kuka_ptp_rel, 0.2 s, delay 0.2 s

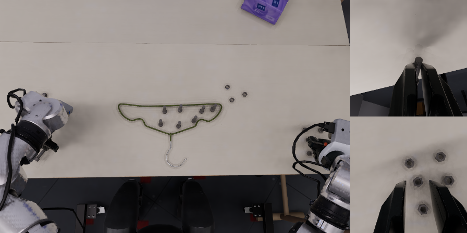R joints -26 -45 -18 15 3 70 39, 325 -364 44, 58 -3 -82, -7 -100 -1, 25. L joints -61 65 -76 23 -13 82 -76, 201 336 33, -35 12 -93, -35 -94 1, 7. Camera 151 24 719, 26 -1 -97, 15 -99 5

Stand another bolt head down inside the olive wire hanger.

R: GRIP(25.1)
L: PTP_REL {A1 0.01, A2 -0.11, A3 0.02, A4 0.16, A5 0.04, A6 -0.04, A7 -0.02}
L: GRIP(0.0)
